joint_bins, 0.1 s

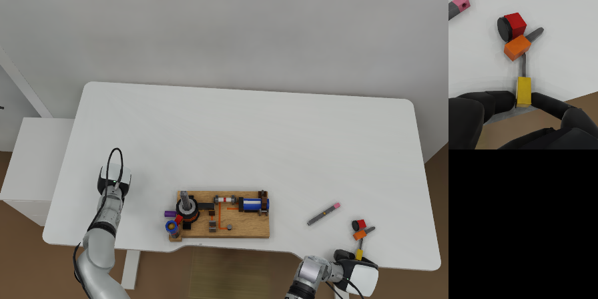R joints -6 -2 -28 11 -7 62 -47, 236 -422 15, 52 -33 -79, -34 -93 16, 16, tips -11 96 188, -10 127 191, -17 98 120, -37 101 116, -58 103 121. L joints -75 50 -126 43 -16 7 -3, 428 292 46, 4 25 -97, 99 -12 1, 37, tips -6 77 200, -5 129 204, 5 92 124, 26 97 121, 46 101 126. Camera -3 -30 1193, 45 0 -89, 0 -100 0

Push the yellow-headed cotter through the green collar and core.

128 128 128 124 128 132 129 0 128 128 128 128 128 128 128 128 128 128 128 128 128 128 128 128 128 128 128 128 128 128 0 128 128 128 128 128 128 128 128 128 128 128 128 128 128 128
